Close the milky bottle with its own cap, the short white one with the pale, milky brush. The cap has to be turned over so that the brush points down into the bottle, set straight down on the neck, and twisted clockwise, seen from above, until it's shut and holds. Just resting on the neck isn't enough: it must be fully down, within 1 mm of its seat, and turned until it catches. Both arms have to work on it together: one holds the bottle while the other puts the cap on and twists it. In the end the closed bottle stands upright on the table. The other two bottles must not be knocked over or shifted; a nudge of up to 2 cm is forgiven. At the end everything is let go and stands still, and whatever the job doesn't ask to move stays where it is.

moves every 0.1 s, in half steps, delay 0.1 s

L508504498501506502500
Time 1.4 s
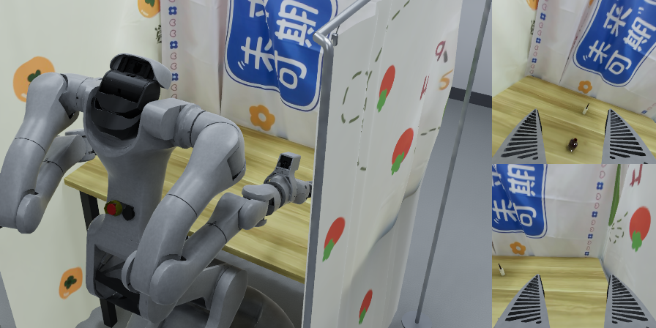C535 R543756608548536580586499449119e443716478 L432755672550535579586468460119e359715526

L515508494503514501500
L536520486504528502492e432514547
L550526482506538506492e412522568
L566528478511550507488
L573532474510558506492
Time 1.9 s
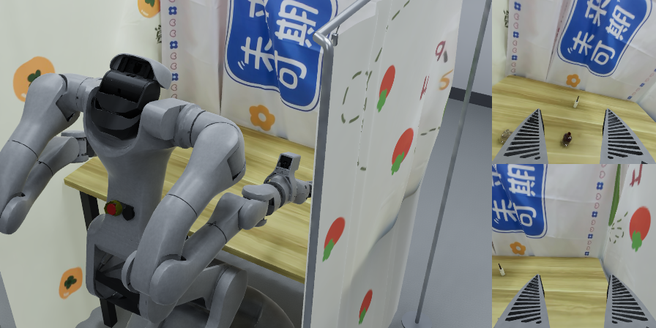C535 R543756608548536580586499449119e443716478 L439760669565535568576473441109e348718535

L574534475510560506489
L573536478511558507492
L570536477511558507488
L568534481514560508492
L566534482515560510489
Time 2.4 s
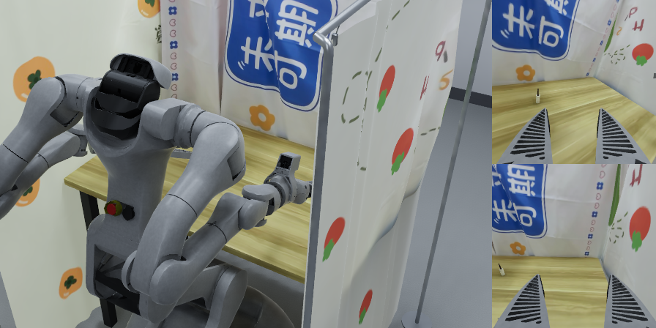C535 R543756608548536580586499449119e443716478 L457769661589535529537482409088e334728566

L567534484515558510492
L565534485514558508488
L563532489514558508492
L564532495517558509489
L563528500517556506492
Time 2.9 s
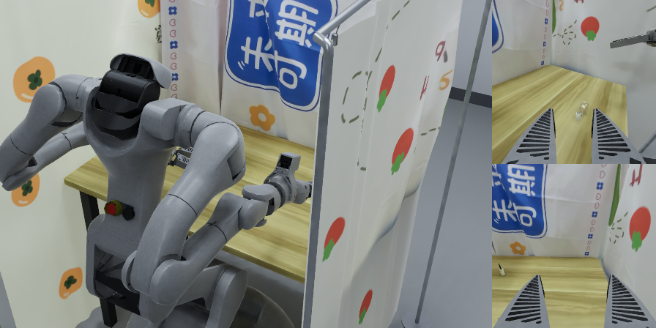C535 R543756608548536580586499449119e443716478 L474781651590540483485491402068e338732607

L562526503517554506489
L563524505516552504493e601474647
L563522505513540502493e595474618
L558522512513528502500
L554528496509516499500
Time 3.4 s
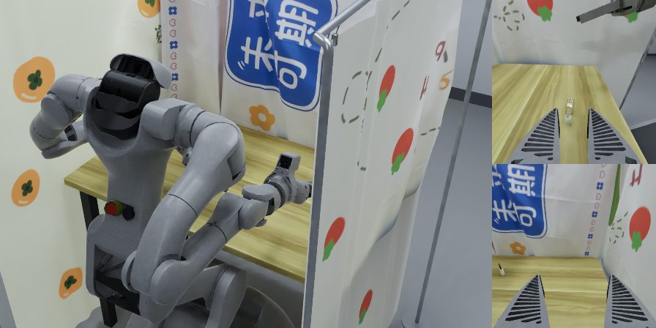C535 R543756608548536580586499449119e443716478 L489792645572548450444497417052e359730639

L547526489503508498500
L529524486e524486525
L521514492e511476526
L507502512
L504498507
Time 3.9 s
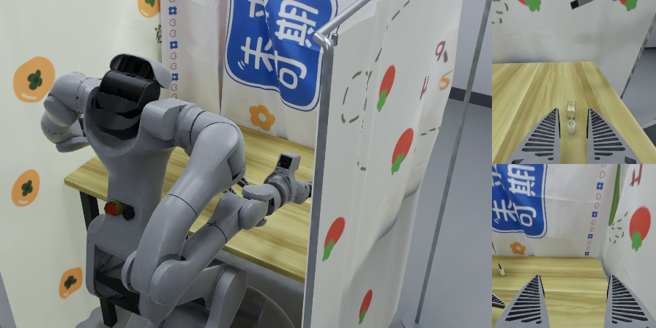C535 R543756608548536580586499449119e443716478 L497798642569549447439499421051e369730646

hold
hold
L505504497
L510510494
L520522486
L527532482e523498512
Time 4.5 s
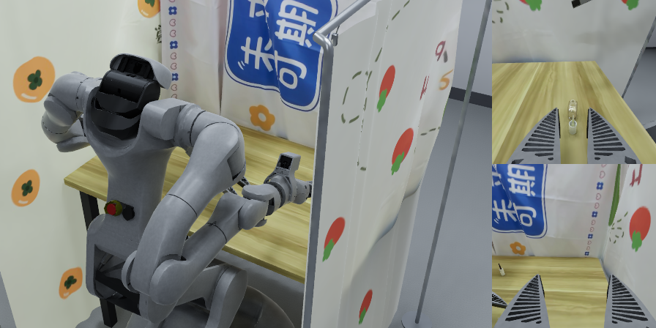C535 R543756608548536580586499449119e443716478 L498799642569549447439499420051e370730646

L530536480502502499494e529498513
L529528490503502498494
L529524486
L527524482
L524520486
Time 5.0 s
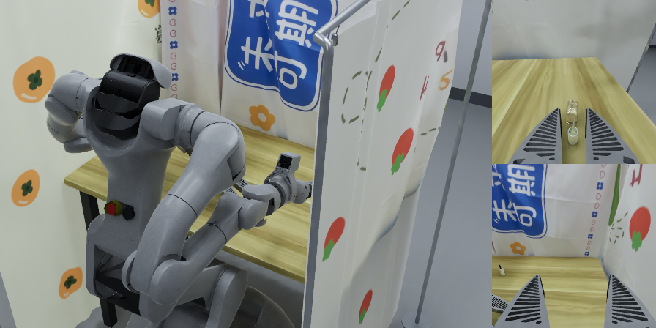C535 R543756608548536580586499449119e443716478 L505808637568549446439499421045e376732647

L521516485e518498508
L516510491e512494509
L510502501
L505500501500498500460
L503500498500500500460
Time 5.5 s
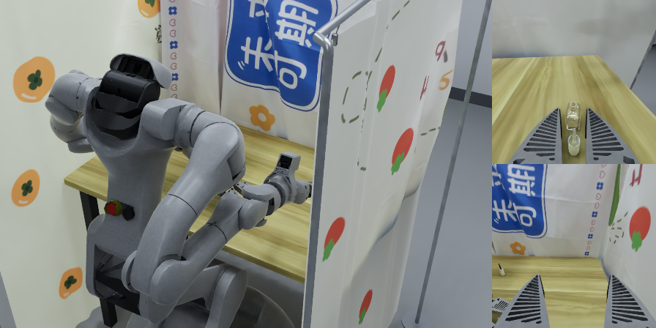C535 R543756608548536580586499449119e443716478 L508811634568550447439500421036e380732648

L502500496500500500474
L501500497500500500475
L501500497500500500475
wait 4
L502492499
L502482499
R489510504500496500495 L502456503
R475522508502492499495 L504434507
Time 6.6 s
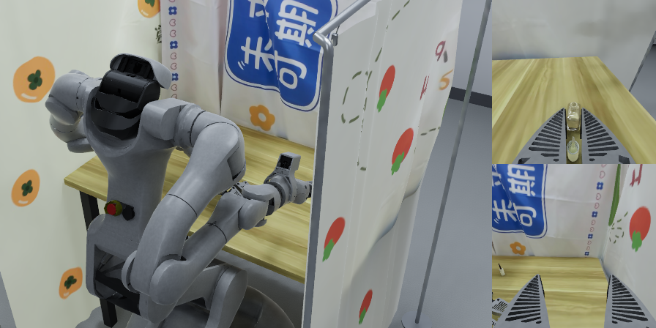C535 R542756608548536580586499449118e443716478 L509808633568550446438500421026e379731648

R449546516504484500482 L502422522500496500490
R430566523504476500485 L498416540500494500490
R410584528504470500474 L490426571500488500490
R396592533506466499481 L485434592500484500490
R394594537508464498472 L479448614500480500490e474458520
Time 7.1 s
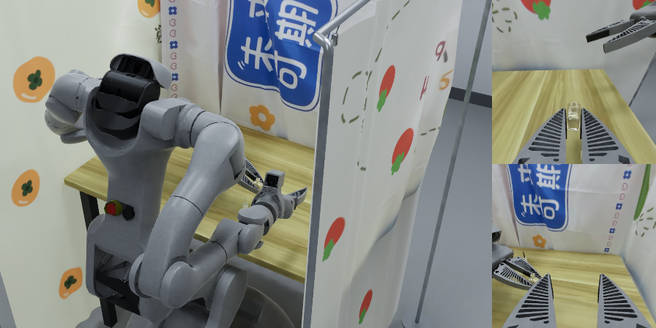C535 R526771613532533589594501466082e447716475 L509790644572549451444500417026e373725651

R395592539508464498481 L476456625500478500490e478458518
R406588541507468496477 L475460640503474501490
R417586544505470497486 L475458640501474502490
R441576549506478499487 L477460634500476500490
R463568552505486497494 L478458632500476500490
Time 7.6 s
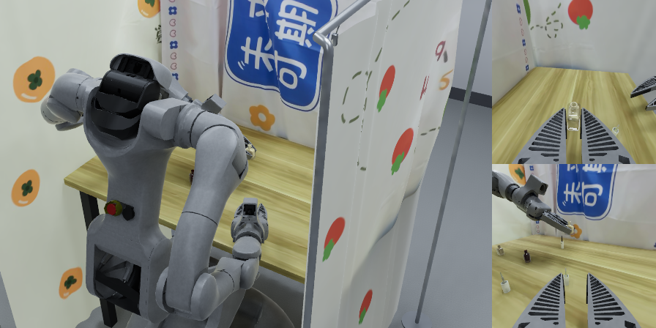C535 R501795622506528596600501493040e457728478 L504779675580550467462499408026e368717654

R483550547503492498500 L482464603500480500490
R497534539 L484470584500486500490
R501518525 L491480552500492500490
R500506516 L497484530501494497490
R499500510 L500490512
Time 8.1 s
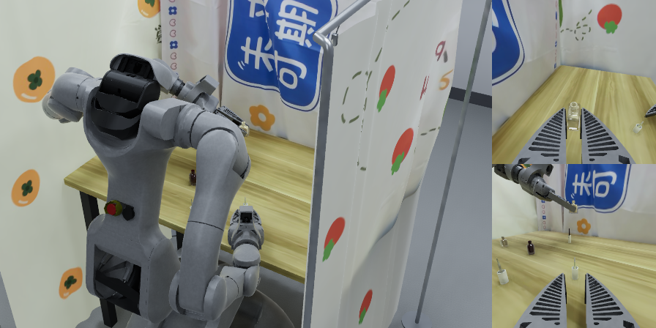C535 R498806631501527596600501498035e461738486 L500773695584550478474500403026e368713657

R499498505 L499494505
R499496503 L499496503
R499496503 L499496503
L499496503
L499496503
L499496503
hold
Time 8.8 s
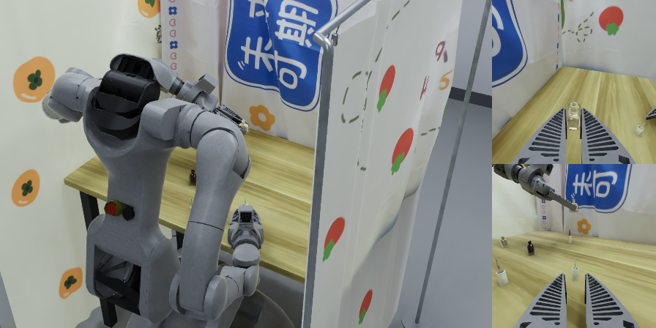C535 R497806631501526596600501499035e461739487 L500772696584549478475500403026e367713657

hold
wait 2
R501504506
R502508515
R503516528
R503522537
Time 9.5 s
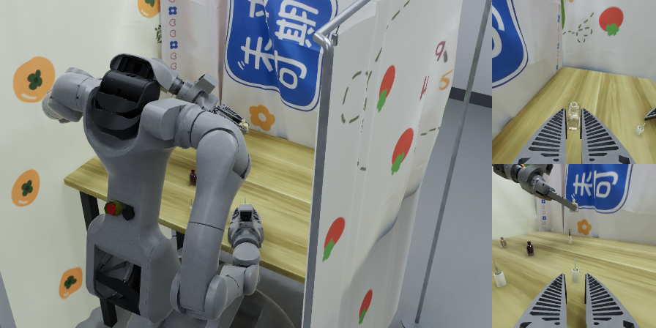C535 R497807634501526597600500499035e461740489 L500772697584549478475500403026e367713657

R504524539498500501495
R504522539498500501495
R503518533
R503514528
R502512520
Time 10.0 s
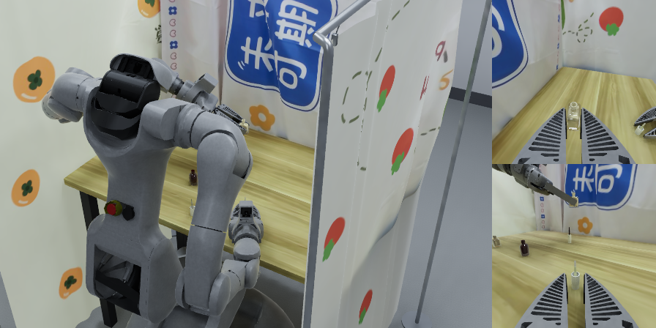C535 R498810642501526597600501499030e463745495 L500772697584549479475500403026e367713657

R503510512
R500508504499502498495
R500508500499502498495
R499504498498500501491
R501504497498500501491
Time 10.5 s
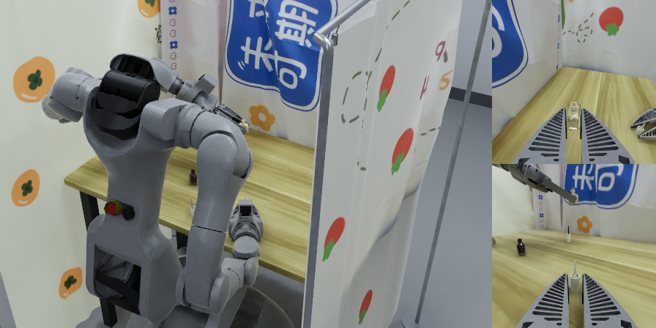C535 R498812645502526597600500498024e463746498 L500772697584549479475500403026e367713657

R501504497498500501491
R500506496498500501492
R500506496498500501492
R499506498498500501495
R499504498500500500495
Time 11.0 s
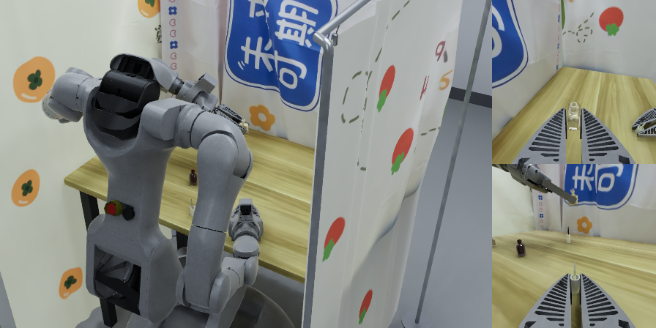C535 R498811646502526597600500498016e463746498 L500772697584549479475500403026e367713657

R499504498500500500506
R499504498
R499504498
R499504498
R502504499
R502504499
R499504498
R499504498
R500492500
R499480498
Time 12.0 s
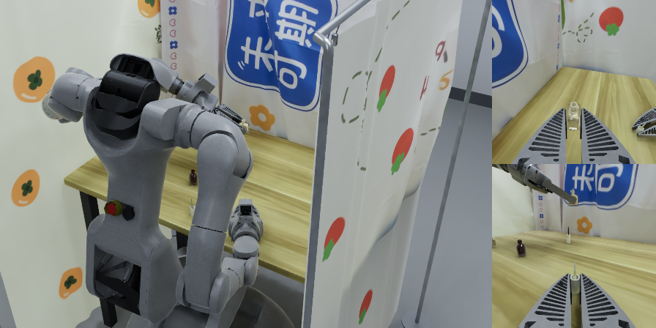C535 R498811645502526597600500498016e463746498 L500772697584549479475500403026e367713657

R499450503501496497500
R498428508499494494500
R496406525501490478500
R494392541503484466500
R492388558506478448500
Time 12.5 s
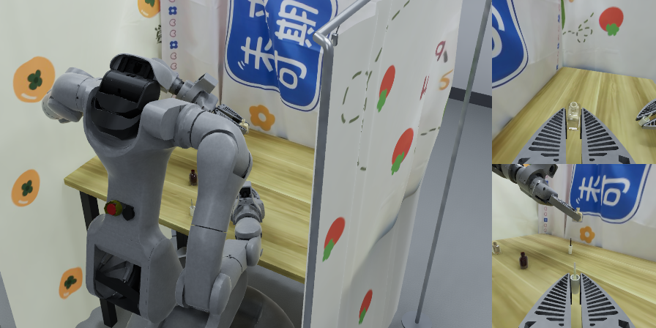C535 R498798648500526597600493502016e463744494 L500772697584549479475500403026e367713657

R493386571510476434500
R495396575515480424500
R497406574519482417500
R497418569522484415500
R497422567525486416500
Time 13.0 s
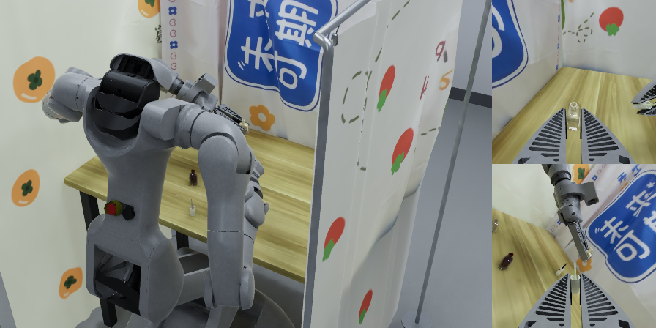C535 R496773665497519598571431516016e478750498 L500772697584549479475500403026e367713657

R494438561526486418500
R497444558527486417500
R495454554527488417500
R495458551529488418500
R497466550531488419500
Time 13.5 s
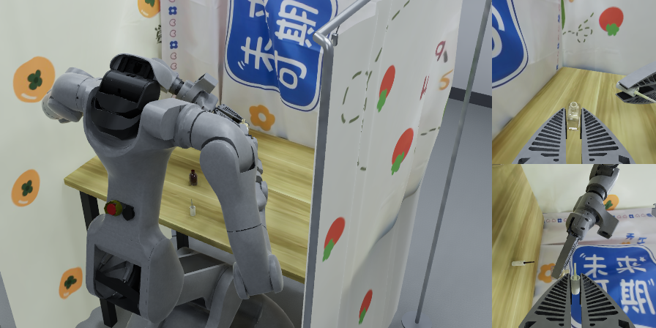C535 R496760679494500600502400500016e493754509 L500772697584549479475500403026e367713657

R499470549531490419500
R502476547531490419500
R506476545534492420500
R507480544537492420500
R507482544538492422500
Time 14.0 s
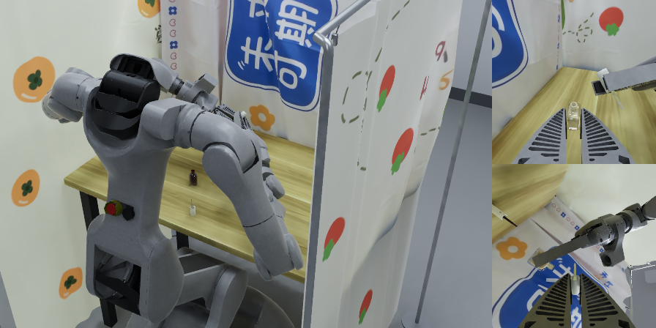C535 R494755690477482596436429471016e506756524 L500772697584549479475500403026e367713657

R512482544537494425500
R510482541536494428500
R510484533528494442500
R509486527523496456500
R503490517515498475500
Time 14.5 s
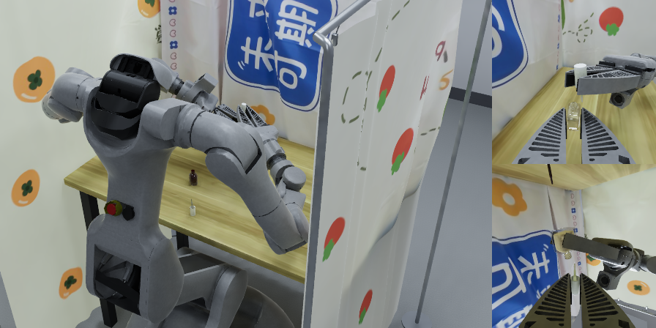C535 R496753699458475587412489454016e512754543 L500772697584549479475500403026e367713657

R499492510509498488500
R495496503503498494500
R495498503
R496500500
R497500502
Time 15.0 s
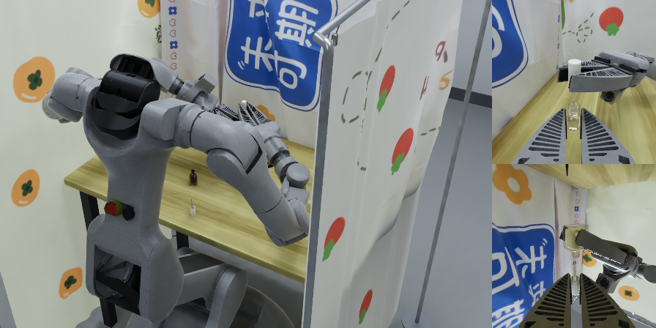C535 R497752700455474586411500454016e513753548 L500772697584549479475500403026e367713657

hold
R497502502 L500500500500508500490
R498506501 L502500499500516500490
R498510501 L504498500501522502490
R496510500 L505494501503522501490
R495504499 L508492505502514499490
R497504499 L506496503502510499490e530472519
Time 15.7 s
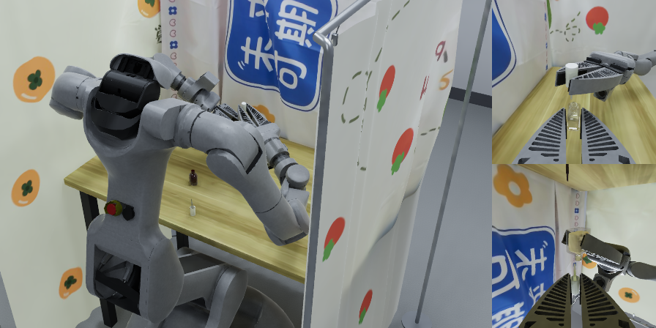C535 R497754701455475586411500454016e512753549 L499772696580549466462499408026e377710661

R497508499 L504500500502508499490e527470519
R497508499 L503486512503506498490
R497506499 L500492507502506499490
R497506499
R497508499 L503502498
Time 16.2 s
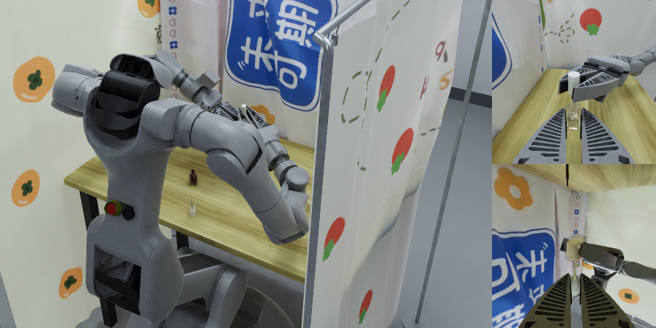C535 R497756701455475586411500454016e511753550 L499772697579549462456500410026e383706664

R497508499 L501504497e505482509
R497506499 L501504497e505478509
R500500500 L500500500500500500490
R500500500 L500500500
L498506497
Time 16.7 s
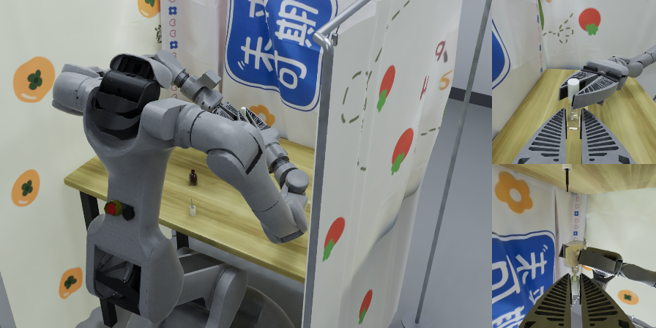C535 R496758701455475586411500453016e510753552 L500772696578549461456500410026e384703665

L499504498
L499504498
L499504498
L499504498
L499504498
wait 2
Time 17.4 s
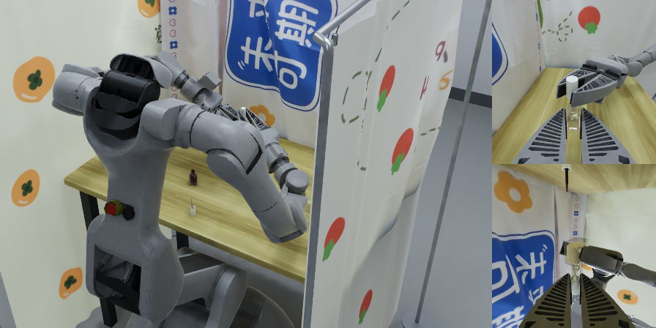C535 R496758700455474585412500453016e510753552 L499773695578549461455499411026e384703665

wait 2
R499502498
R499504494
R499508494
R500514496
R499516498
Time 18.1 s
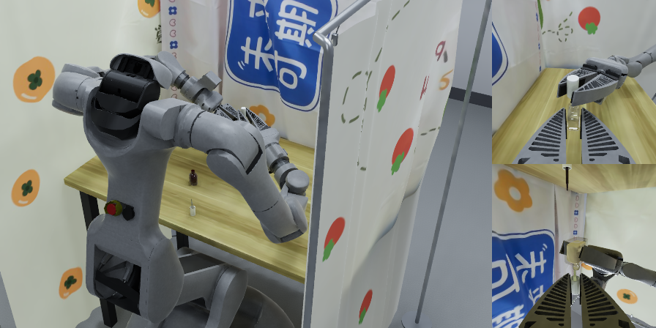C535 R496758700455474585412500453016e510753552 L499773695578549461455499411026e384703666

R497514499
R500510500
R500508500
hold
hold
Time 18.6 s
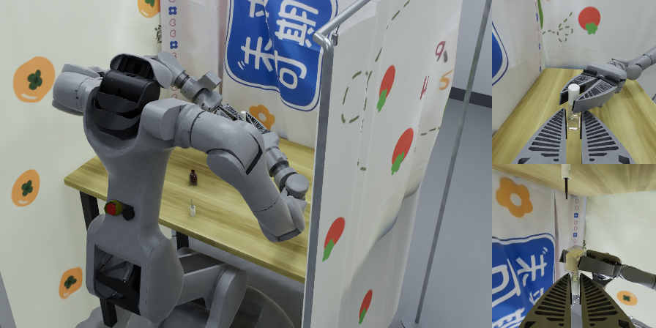C535 R496761700455474586412500453016e508753553 L499773695578549461455499410026e384703666

hold
hold
R500504500
R502508499
R500510500
R500510500
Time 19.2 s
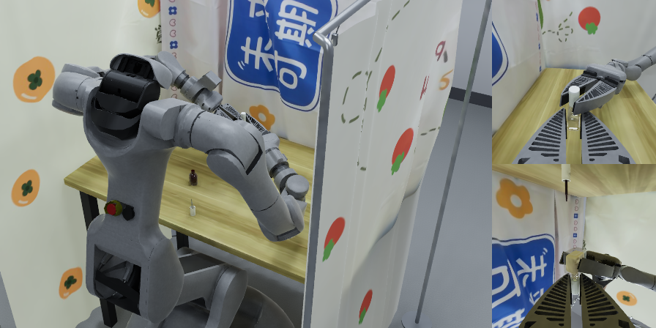C535 R496762700455474585412500453016e508753554 L499773695578549461455499410026e384703666

R500506500
hold
hold
hold
R500500500500500500514
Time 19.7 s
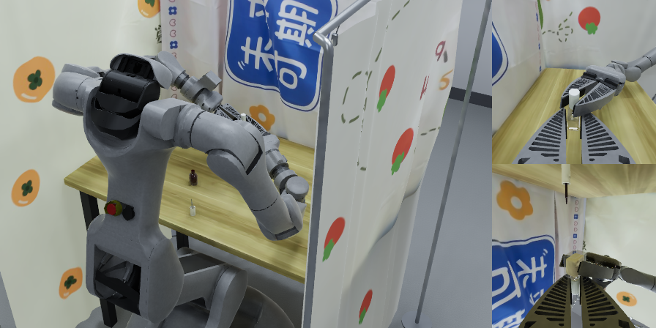C535 R496764700455474585412500453016e507753555 L499773695578549461455499410026e384703666

R500500500500500500507
hold
hold
hold
hold
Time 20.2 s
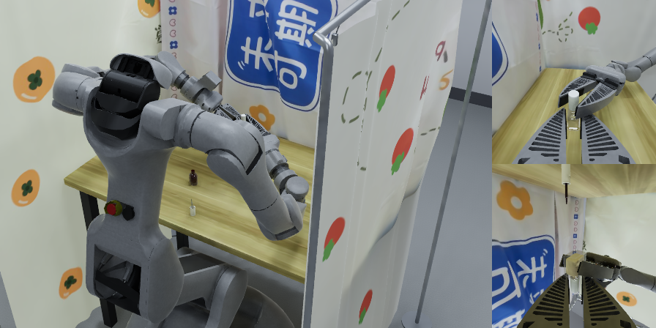C535 R496763700455474585412500453023e507753555 L499773695578549461455499410026e384704665

hold
L500512500
L500524500
L500548484500498500490
L499566470501496502490
R498504501492498495500 L497576439499490503490
R499506503487494489500 L497578416499482503490e412528466
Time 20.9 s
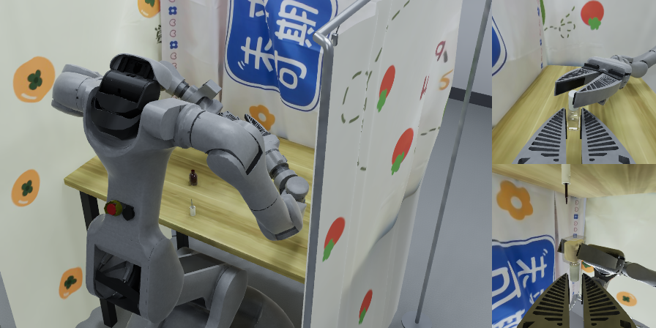C535 R496763700454475585412500453023e509752554 L501781693580549465459500409026e382707663

R501520502473488478500 L491574389498476504490e394522453
R500528504464484470500 L486568378498474504490
R506526506459480462500 L487570383498480504490
R507528508453478456500 L487576394498484504490
R511522510449476453500 L491570426497492502490
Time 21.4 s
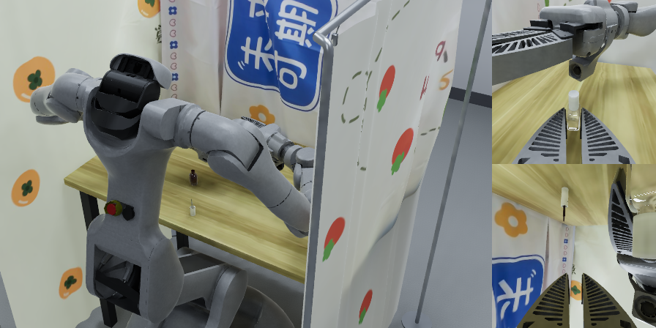C535 R494769701441511580420504440023e526746551 L502797670585549483479501402026e362713654

R512516512451476452500 L491568445
R515506517454476453500 L499546475
R512502516454476453500 L500532484
R513494506463474452500 L499518491
R511488496473468453500e499380609 L500510493
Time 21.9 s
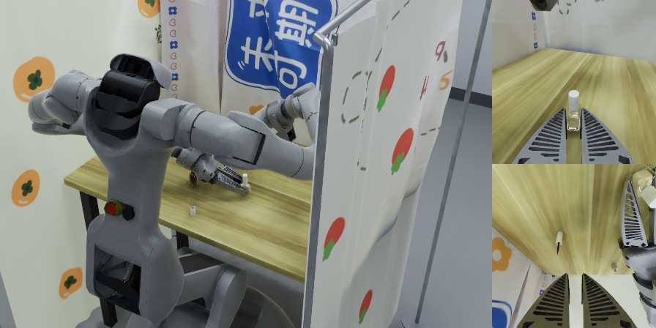C535 R493778700441566546439502421023e539724575 L500808662585550484482499402026e361718650

R512496470482460453504e508392572 L501506495
R518484459490454452500 L500506493
R512492442495450452506 L499504494
R513488439499448454505 L499504494
R507490433497446455506 L499504494
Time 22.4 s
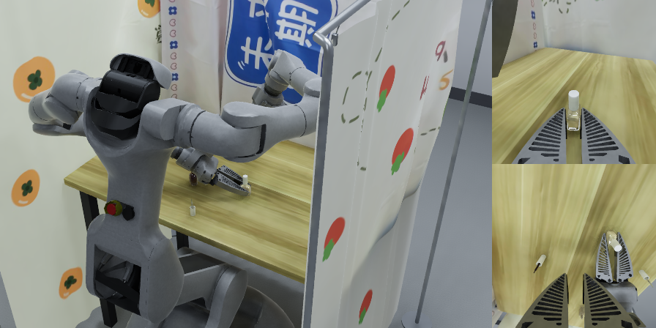C535 R495783686462591515472504404028e541700590 L500809662585550484482499402026e361719650

R506494431497446455505e496390525 L500502496
R502498441498452462505
R502506448497458467500
R503522454497472476500
R502528464499482487500e489460509
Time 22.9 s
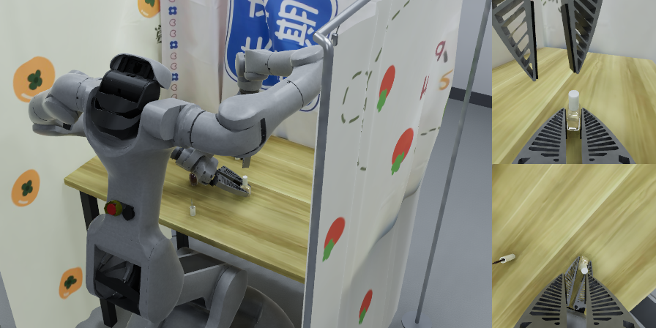C535 R498787666495600500519501402035e541679595 L500809662585550483481499402026e361719650

R506526478500492493500e492462507
R501512497
R498508501
R499506498e493476504
Re491474505
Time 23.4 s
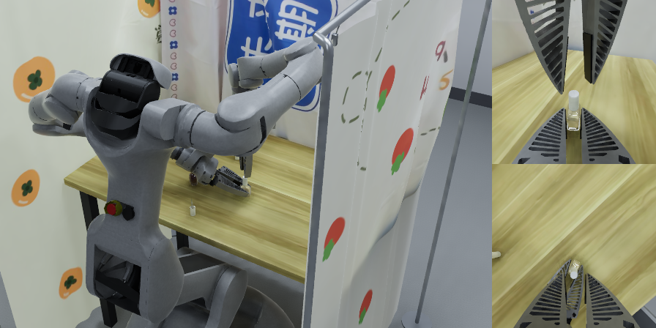C535 R499793661500600498524498403035e540674596 L500809662585550483481499402026e361719650

R500494512
R498496508
hold
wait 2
R498506501
R498512501
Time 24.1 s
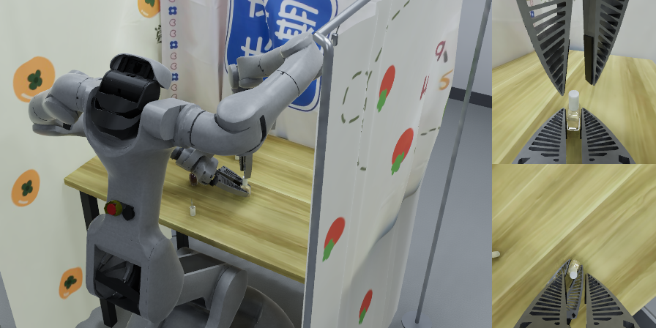C535 R499792662500600499525499403035e538671597 L500809662585550483481499402026e361719650

R497522502500500500495
R496530500500500500495e484494512
R498534497498500501495e482492513
R498524504
R498518504
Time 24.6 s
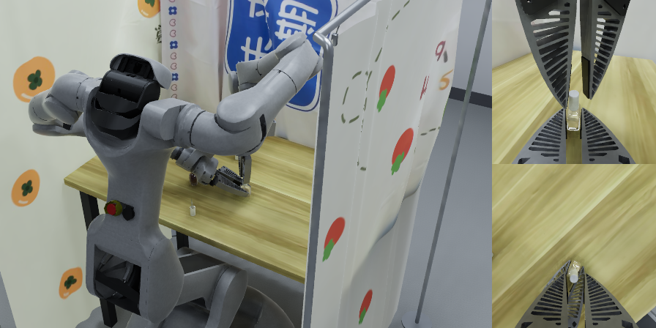C535 R498798662500600499524499403030e536671598 L500809662585550483481499402026e361719650

R498516497
R498510497500500500470e493492504
R499506498500500500470e493490504
R499498503500498500486
R499498503500498500486
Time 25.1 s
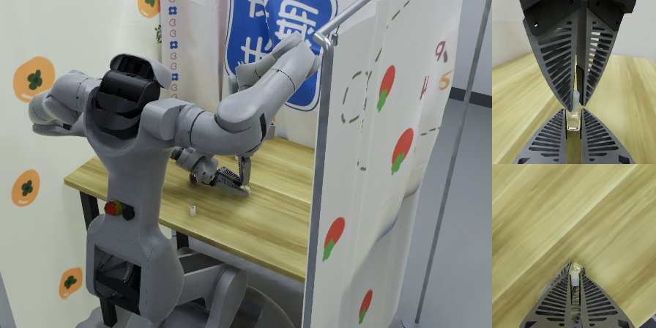C535 R498801662500600499524499403014e535672599 L500810661585550483481499402026e361719650

R499498503500500500486
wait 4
R502502499502510499490
R502504499502520499490
R502506499500534500490
R502508499500544500490
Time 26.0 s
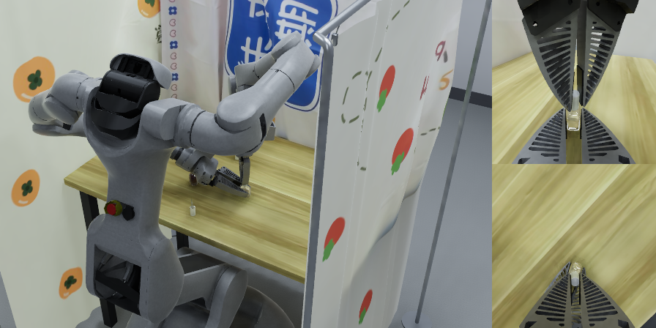C535 R498801662500600499515499401014e534672600 L500810661585550483481499402026e361719650

R503508498500546500490
R502506496500546500490e492512507
R502506496500548500490e491516508
R503506498499546498490
R502506496497546499490
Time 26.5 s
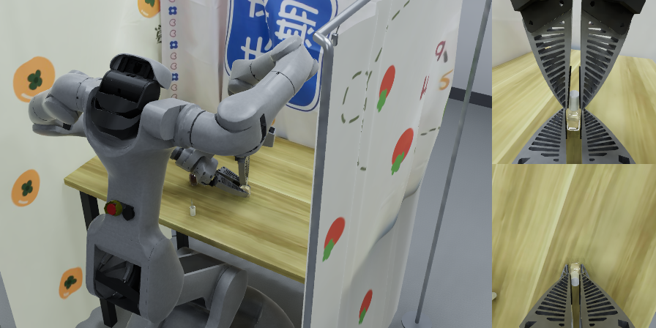C535 R498801662499600500473500404014e533675601 L500810661585550483481499402026e361719650

R502506496497546499490
R502506496499546498490
R502506496500546500490
R503506494500546500490
R501508495498546501490
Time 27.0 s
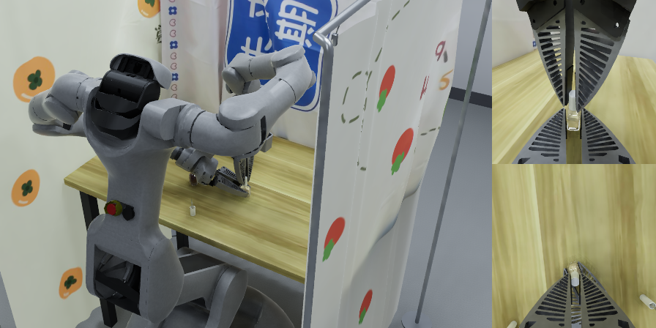C535 R498801662500600500436500423014e531683602 L500810661585550484481499402026e361719650

R501510495498546501490e490520503
R501510495498546501490e492510502
R502502499499546498490
R502504499499546498490
R501506497500546500490
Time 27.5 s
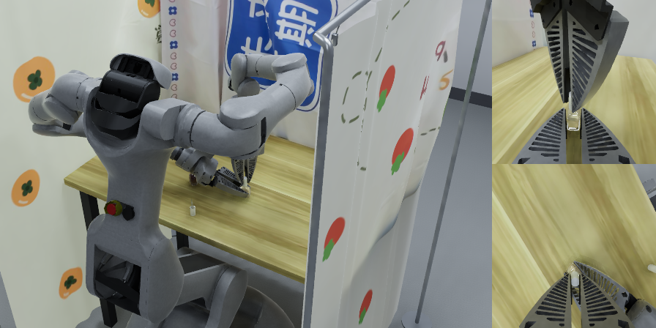C535 R498801662500600500410500457014e530688602 L500810661585550483481499402026e361719650

R501506497501546502490e513488495
R499506498499546503490e515484494
R502498503500546500490 L502496503
R501498502500546500490 L502496503
R498500501500546500490
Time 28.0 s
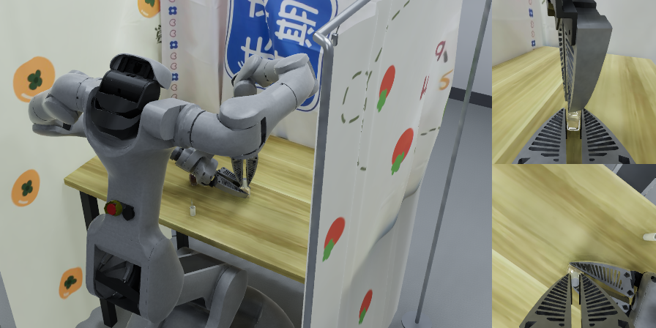C535 R498802662500600500400500498014e533687600 L500810661585550483481499402026e361719650

R498500501500546500490
R498500501501546502490
R497500499501546502490
R497500499501548502490
R497500499501548502490
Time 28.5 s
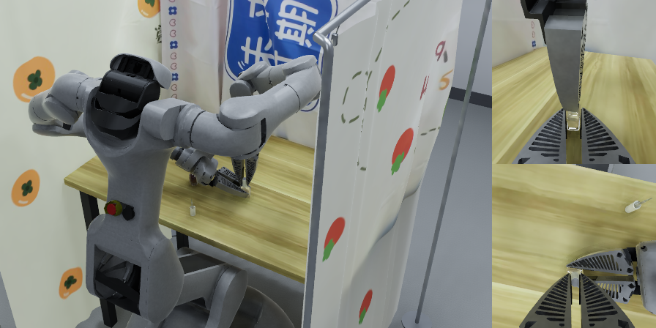C535 R499802662500600500408500539014e538687596 L500810661585550483481499402026e361719650

R497502499500546500490
R497500499498546501490
R497502499499546503490
R496504498501546502490
R496504498500548500490
